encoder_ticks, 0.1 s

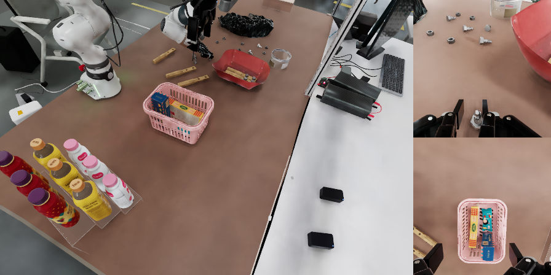R joints -1 1 -1 -90 0 90 -5, 557 -542 461, -1 0 -100, 6 -100 0, 91. L joints -70 48 -5 -94 56 105 -145, 355 29 27, 65 48 -58, 59 -81 0, 30. Camera 847 -1137 852, -22 55 -80, 89 45 6
2034,2060,2033,1029,2052,3068,1993,91,1254,2594,1990,979,2690,3241,401,30

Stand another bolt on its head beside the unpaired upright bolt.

2034,2060,2033,1029,2052,3068,1993,91,1256,2543,1983,961,2680,3226,423,30
